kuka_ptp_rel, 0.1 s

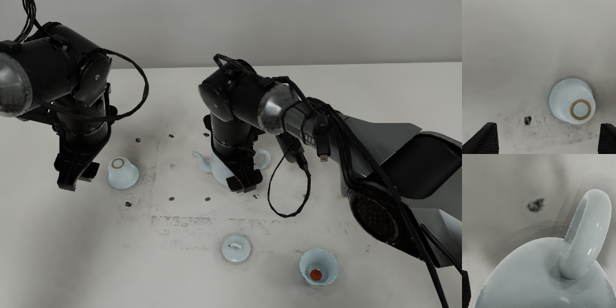R joints 39 142 -119 -8 63 114, 417 7 42, 17 1 -99, -93 -33 -16, 93. L joints -22 108 -78 18 61 -111, 372 220 132, 15 21 -97, 98 -17 11, 63. Camera 9 5 636, 58 1 -81, -1 -100 -2

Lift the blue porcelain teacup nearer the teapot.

R: PTP_REL {A1 0.01, A2 -0.16, A3 -0.13, A4 0.02, A5 0.30, A6 -0.05}
R: GRIP(94.3)
L: GRIP(64.2)
